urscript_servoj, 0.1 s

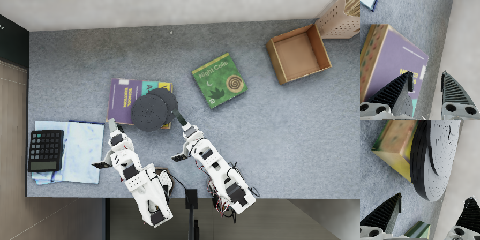R joints -38 -16 75 -29 0, 191 28 66, 69 52 -49, 42 26 87, 55. L joints -32 -74 74 30 0, 177 215 126, 76 43 -50, 46 20 87, 27. Camera 158 -12 725, 4 6 -100, -2 -100 -6
servoj([-0.6695, -0.2880, 1.3048, -0.5065, 0.0008]) # right
rq_move(131) # right
servoj([-0.5573, -1.2906, 1.2912, 0.5182, -0.0034]) # left
rq_move(195) # left

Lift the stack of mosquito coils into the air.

servoj([-0.6699, 0.1065, 1.3234, -1.0268, -0.0067]) # right
rq_move(144) # right
rq_move(193) # left
